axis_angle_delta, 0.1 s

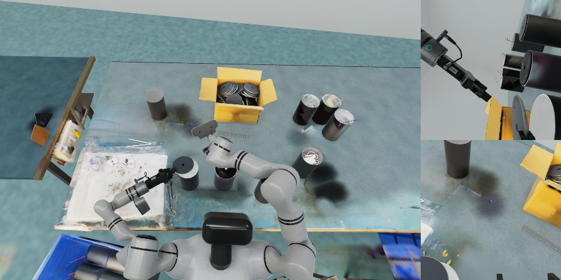R 454 26 274, 53 5 -85, 41 -89 20, 63. L 364 200 206, 56 -83 0, -15 -10 -98, 3. Camera -82 45 1189, 53 0 -85, 2 -100 2

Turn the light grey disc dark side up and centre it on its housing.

right position: 0.0 0.0 0.0; rotation: -0.60 -0.06 0.80 0.1; gripper: 6.4
left position: 0.0 -0.1 -1.0; rotation: 0.61 -0.79 -0.05 3.6; gripper: 0.0
